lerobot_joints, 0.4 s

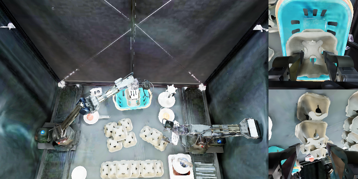R joints -3 -45 63 3 32 16, 0 -218 132, 0 63 -78, -94 26 21, 60. L joints 31 45 -58 -1 100 20, 275 -7 167, 2 -5 -100, 99 15 1, 42. Camera -223 -3 1254, 44 -1 -90, 2 -100 2
{"right_j1.pos": -2.9, "right_j2.pos": -44.7, "right_j3.pos": 63.3, "right_j4.pos": 2.8, "right_j5.pos": 31.6, "right_j6.pos": 15.8, "right_grip.pos": 99, "left_j1.pos": 30.5, "left_j2.pos": 45.3, "left_j3.pos": -58.1, "left_j4.pos": -1.2, "left_j5.pos": 100.1, "left_j6.pos": 20.1, "left_grip.pos": 70}

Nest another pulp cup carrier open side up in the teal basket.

{"right_j1.pos": -2.9, "right_j2.pos": -44.7, "right_j3.pos": 63.3, "right_j4.pos": 2.8, "right_j5.pos": 31.6, "right_j6.pos": 15.8, "right_grip.pos": 100, "left_j1.pos": 30.5, "left_j2.pos": 45.2, "left_j3.pos": -58.0, "left_j4.pos": -1.2, "left_j5.pos": 99.8, "left_j6.pos": 20.1, "left_grip.pos": 100}
